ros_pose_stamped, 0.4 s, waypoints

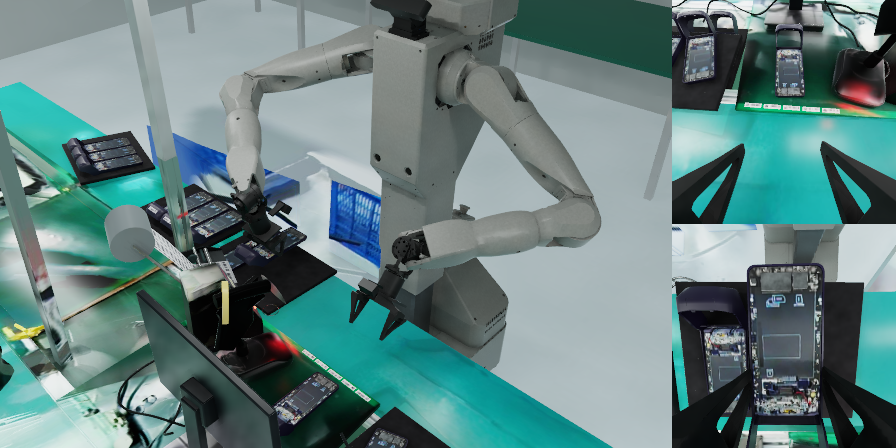R 521 -124 70, -32 1 -95, 1 100 0, 75. L 604 324 103, 71 3 -70, 4 -100 0, 90. Base. Camera 1573 1151 1276, -59 -57 -56, -69 72 0
right_pose: {position: {x: 0.5209, y: -0.1240, z: 0.0696}, orientation: {x: -0.005, y: -0.986, z: -0.002, w: 0.164}}
right_gripper: {position: 0.0746}
left_pose: {position: {x: 0.6045, y: 0.3239, z: 0.1028}, orientation: {x: -0.923, y: -0.019, z: -0.385, w: 0.008}}
left_gripper: {position: 0.0897}
base: {forward: 0.0000, left: 0.0000, turn_left: 0.000}

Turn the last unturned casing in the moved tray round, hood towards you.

right_pose: {position: {x: 0.5198, y: -0.1254, z: 0.0702}, orientation: {x: -0.018, y: -0.986, z: 0.001, w: 0.163}}
right_gripper: {position: 0.0674}
left_pose: {position: {x: 0.6045, y: 0.3242, z: 0.1029}, orientation: {x: -0.923, y: -0.020, z: -0.385, w: 0.008}}
